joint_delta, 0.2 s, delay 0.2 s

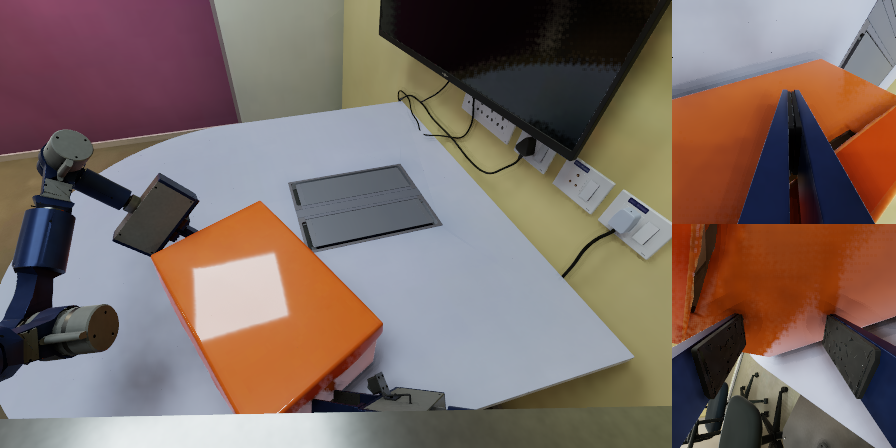R joints -126 90 78 -129 54 68 -18, 268 6 76, 26 87 -43, 41 -50 -76, 60. L joints -131 -90 84 -73 -38 107 -42, 598 277 107, 8 -63 -77, 52 -63 57, 0. Torso joints 470. Base. Head 0 45. Camera 114 -3 668, 69 -1 -72, -2 -100 0

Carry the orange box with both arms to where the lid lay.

R490503498498503486493501 L487502500522491506502500 B500500500 E501500
